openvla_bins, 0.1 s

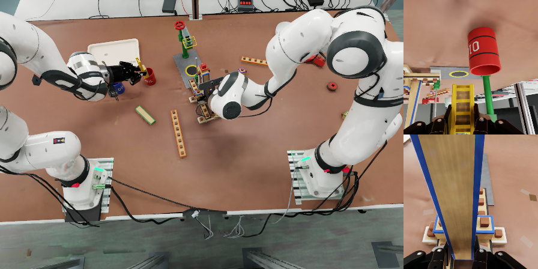R 25 -196 1125, -24 -33 92, 94 -33 13, 32. L -287 -305 1087, 72 -28 64, -56 -78 29, 32. Camera 1030, -1 -39 -92

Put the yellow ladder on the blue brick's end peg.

128 128 128 128 128 128 0 136 132 129 128 129 130 1
